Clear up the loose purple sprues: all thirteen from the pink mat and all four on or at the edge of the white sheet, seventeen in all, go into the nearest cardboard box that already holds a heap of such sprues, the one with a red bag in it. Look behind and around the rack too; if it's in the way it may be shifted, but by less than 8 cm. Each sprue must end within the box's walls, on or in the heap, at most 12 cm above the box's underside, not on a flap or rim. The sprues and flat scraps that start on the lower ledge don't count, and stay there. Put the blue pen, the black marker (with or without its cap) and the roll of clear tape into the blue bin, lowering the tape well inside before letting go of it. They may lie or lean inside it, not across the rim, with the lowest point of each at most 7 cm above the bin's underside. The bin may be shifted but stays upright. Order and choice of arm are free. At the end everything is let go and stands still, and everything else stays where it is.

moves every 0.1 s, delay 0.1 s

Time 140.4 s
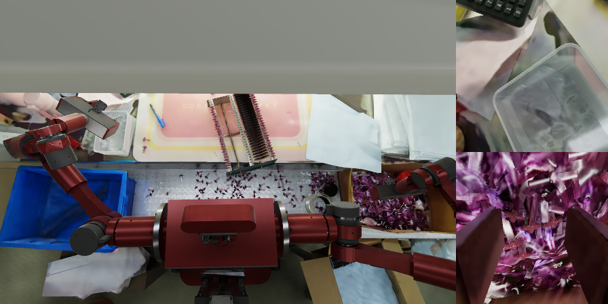C574 R660738275526596492596475512037e673647213 L388690347501581558581534451092e327679310 E500536

hold
R502492501500501499500e496493501
R503468504498505498500e487473506
R499438510495508496500e473449517
R487416520494507496500e460433530
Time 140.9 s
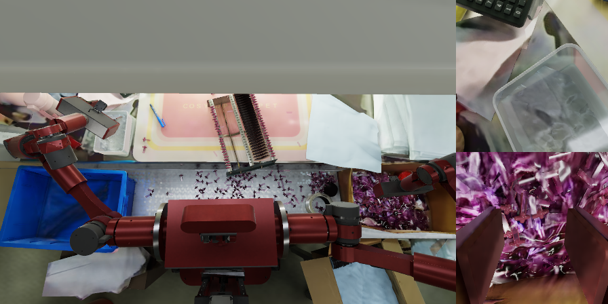C574 R661728276528596490596473508037e668639215 L388690347501581558581534451092e327679310 E500536

R466408531493504496500e447428543
R442411540493500498500e440432557
R423423544491495500500e436443565
R417443540490492502500e439458564
